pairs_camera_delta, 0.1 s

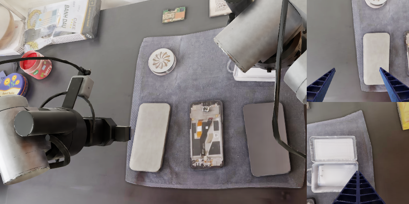R 269 -83 691, 42 0 91, 91 5 -42, 2. L -93 62 739, 40 -1 92, 92 2 -40, 97. Camera 709, -37 -35 -86

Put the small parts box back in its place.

R: position x=-36 y=-6 z=+5 rotation rx=+0.3 ry=-0.6 rz=-0.2 grip=-2 | L: position x=+0 y=+0 z=+0 rotation rx=+0.1 ry=+0.0 rz=+0.1 grip=+1
